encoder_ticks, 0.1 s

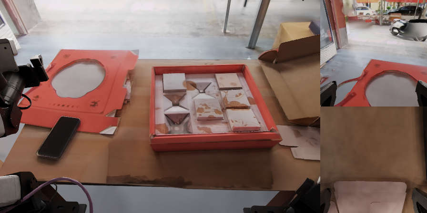R joints -47 107 62 -46 0 45, 214 -538 17, 0 1 -100, -100 4 0, 88. L joints 17 62 19 42 5 0, 347 404 239, 98 21 -2, 22 -98 1, 86. Camera -152 -14 579, 69 4 -73, 3 -100 -3
1516,3264,2759,1525,2044,2562,88,2247,2756,2265,2523,2102,2045,86

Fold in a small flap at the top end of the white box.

1520,3269,2752,1533,2045,2564,88,2247,2756,2265,2523,2102,2045,86
